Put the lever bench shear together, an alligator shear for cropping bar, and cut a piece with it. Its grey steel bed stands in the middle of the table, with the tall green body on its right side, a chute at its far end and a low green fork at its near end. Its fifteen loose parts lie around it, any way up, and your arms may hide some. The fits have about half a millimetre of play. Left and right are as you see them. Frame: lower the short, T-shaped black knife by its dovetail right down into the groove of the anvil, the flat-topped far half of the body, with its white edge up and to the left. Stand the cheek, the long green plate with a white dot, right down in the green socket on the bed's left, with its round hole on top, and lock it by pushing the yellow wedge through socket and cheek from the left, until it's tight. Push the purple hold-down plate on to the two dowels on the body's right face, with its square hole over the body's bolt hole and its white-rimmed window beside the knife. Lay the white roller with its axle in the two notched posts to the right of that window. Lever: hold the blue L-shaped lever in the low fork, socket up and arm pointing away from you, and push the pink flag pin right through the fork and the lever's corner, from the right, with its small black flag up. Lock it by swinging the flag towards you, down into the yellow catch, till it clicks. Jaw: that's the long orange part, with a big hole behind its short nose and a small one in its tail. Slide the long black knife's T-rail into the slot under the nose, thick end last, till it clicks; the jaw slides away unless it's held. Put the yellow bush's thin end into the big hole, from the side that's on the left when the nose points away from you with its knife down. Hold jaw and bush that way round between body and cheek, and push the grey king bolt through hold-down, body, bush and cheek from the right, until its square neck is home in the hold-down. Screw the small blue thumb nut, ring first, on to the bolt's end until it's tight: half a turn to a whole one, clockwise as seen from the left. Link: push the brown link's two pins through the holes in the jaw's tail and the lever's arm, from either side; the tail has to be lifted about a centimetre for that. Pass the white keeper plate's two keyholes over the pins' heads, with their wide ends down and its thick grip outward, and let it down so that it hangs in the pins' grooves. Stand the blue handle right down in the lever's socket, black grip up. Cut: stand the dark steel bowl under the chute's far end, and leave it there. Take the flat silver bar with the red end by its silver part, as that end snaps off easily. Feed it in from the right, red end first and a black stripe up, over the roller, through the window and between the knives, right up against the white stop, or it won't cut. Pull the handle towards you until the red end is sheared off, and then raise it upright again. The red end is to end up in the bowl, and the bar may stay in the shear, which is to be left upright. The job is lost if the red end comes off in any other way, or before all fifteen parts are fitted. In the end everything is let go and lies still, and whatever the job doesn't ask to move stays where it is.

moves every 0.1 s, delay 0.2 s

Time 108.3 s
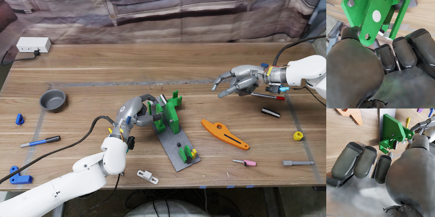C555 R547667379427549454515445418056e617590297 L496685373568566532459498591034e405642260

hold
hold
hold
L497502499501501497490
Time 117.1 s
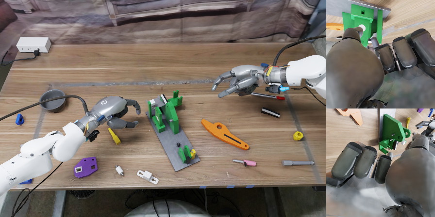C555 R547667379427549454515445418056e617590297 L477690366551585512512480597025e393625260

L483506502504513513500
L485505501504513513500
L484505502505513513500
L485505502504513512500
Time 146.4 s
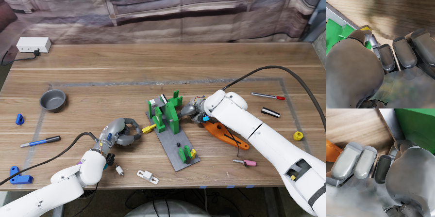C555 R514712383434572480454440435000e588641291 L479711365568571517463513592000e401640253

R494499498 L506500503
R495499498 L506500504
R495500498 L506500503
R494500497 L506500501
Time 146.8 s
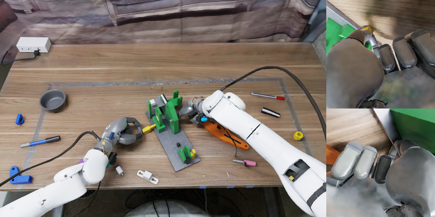C555 R512712382434572481454440435000e587641291 L481711366568572517463513592000e402641254

R491500496 L506500499
R492500496 L506500498
R490500495 L506500498
R488500494 L506499498
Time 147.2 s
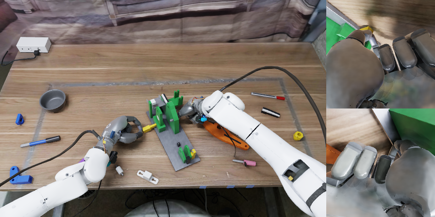C555 R513712382434573482452441435000e587642291 L481711367567572518462512592000e403641255

R487500493 L506499498
R487500494 L506500498
R487500494 L506500498
R487500494 L506499498
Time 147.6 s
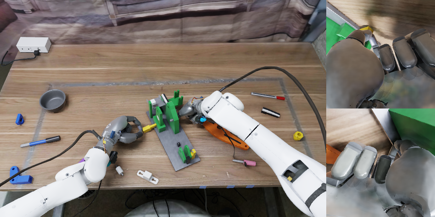C555 R513712382435574482452441435000e587642291 L481711367567572518462512592000e403641255

R487500494 L506499498
R487500494 L506500498
R487500493 L506500498
R487500493 L506499498
R487500494 L506499498
R488500494 L503499497
R489500494 L500498495
R489500494 L501499497505501501533
R489500494 L501502500509500503533
R490501494 L502506500510500503519
R491501495 L502508499510500503500
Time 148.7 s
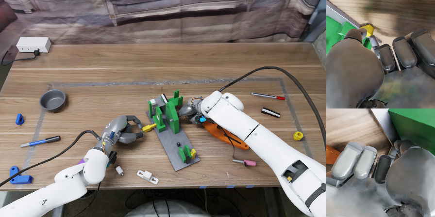C555 R512712382434573482452441435000e587642291 L481710367567572520463509592011e402641254

R491501495 L503508500505500502500
R491501495 L506506500
R491501495 L507502502
R491501495 L507501504
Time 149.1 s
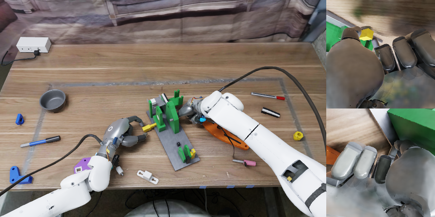C555 R512712382434573482452441435000e587642291 L482712367563572529463496593030e406645254

R491501495 L507502504
R491501495 L505501503
R491501495 L502500502
R491501495
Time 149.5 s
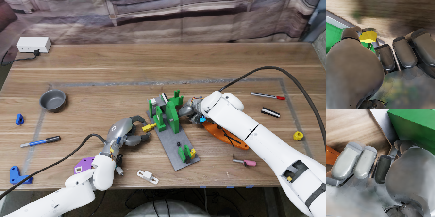C555 R512712382434573482452441435000e587642291 L485713368563572529463496593030e408646255

R491501495
R491501495
R491501495
R491501495
R491501495
R491501495
R491501495
R491501495
R491501495 L499500502
R491501495 L498500504
R491501495 L498500503500500500468
R491501495 L499500501500500500468
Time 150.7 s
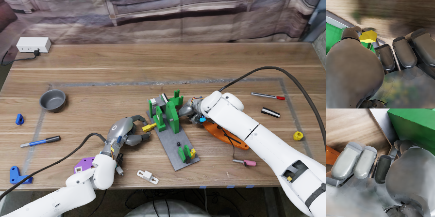C555 R512712382434573482452441435000e587642291 L485713369563572529463496593031e408646256

R491501495 L500500500500500499490
R491501495 L500499500500500499490
R492501495 L500499500500500500490
R492501495
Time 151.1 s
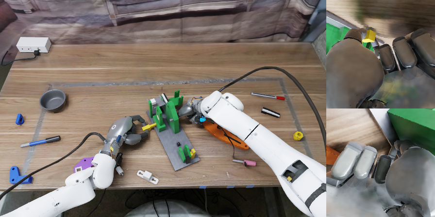C555 R512712382434573482452441435000e587642291 L484713370563572529463496593013e408646256

R491501495
R491501495
R492501495
R492501495
R491501495
R491501495
R492501495
R492501495 L500498499498499503490
R492501495 L500497499497498506490
R492501495 L501496499496498508490
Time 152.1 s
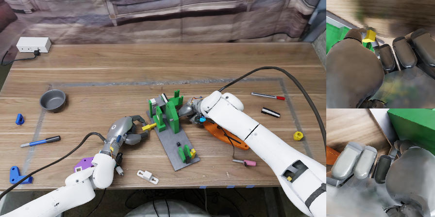C555 R512712382434573482452441435000e586642291 L484713370563573528463496593013e408646256

R492501495 L501495499496498508490
R492501495 L501495499496498508490
R492501495 L501496499496498508490
R492501495 L501497500498499505490
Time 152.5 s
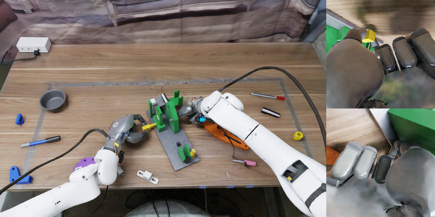C555 R512712382434573482452441435000e586642291 L484711369555579526460498592013e406644257

R492501495
R492501495
R492501495
R492501495
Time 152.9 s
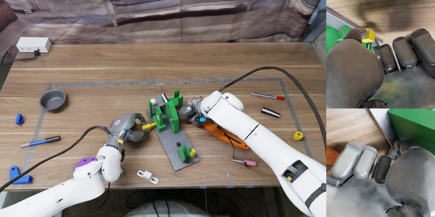C555 R512712382434573482452441435000e586642291 L485710369549584524459498591013e406644258

R492501495
R492501495
R492501495
R492501495
R490501494 L502501501
R488501493 L504501502
R487501493 L505500502
R486501492 L505500502
R486500492 L505501502
R486500492 L505501502
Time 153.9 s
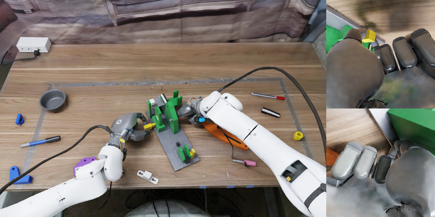C555 R511712382434573482452441435000e586642291 L486710370549584524459498591013e407644259

R485500491 L504500501
R484500491499498502500 L503500501
R483501490499498503500 L502500500
R482501490499498503500 L501500499
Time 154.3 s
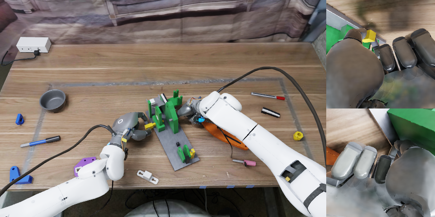C555 R511712382435574483451442435000e586642291 L487711370549584524459497591012e408645260

R482500490498497503500
R482500490498497503500
R482501489498497503500 L502500500
R482501489498497503500 L502500500
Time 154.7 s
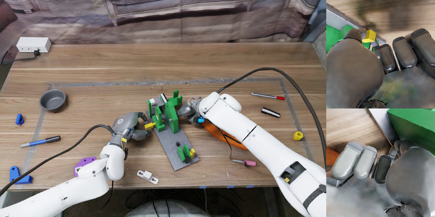C555 R511712382435574484450442435000e585643291 L487711371548584524459497591012e408645260

R481500489498497503500 L503500500
R481500489498497503500 L504500500
R481500489498497503500 L503500500
R481501489498497503500 L503500500
R481500489498497503500 L503500500
R481500489498497503500 L503500500
R481501489498496503500 L503500500
R481500489498496503500 L503500500
R481500489498497503500 L503500499
R481501489498497503500 L504500499
R481501489498497503500 L504500499
R481500489498497503500 L504499499
R481500488498497503500 L504499498
R480500488498496503500 L504498498
R479500488498496504500 L506497498
R479500488498496504500 L508498499
R479500488498497504500 L509498500
